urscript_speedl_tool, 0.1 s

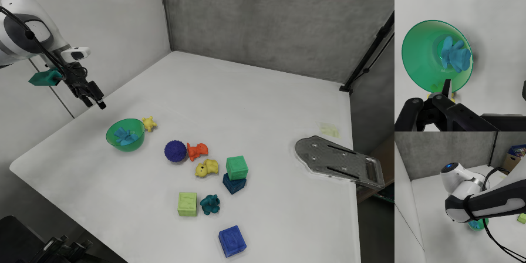R -400 414 527, 21 97 -11, -86 23 45, 88. Camera 584, -3 73 68, 100 4 0

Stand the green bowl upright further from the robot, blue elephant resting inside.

speedl(in_tool([0.000, 0.000, 0.000, 0.00, 0.00, 0.00]), a=5)
rq_move(0)
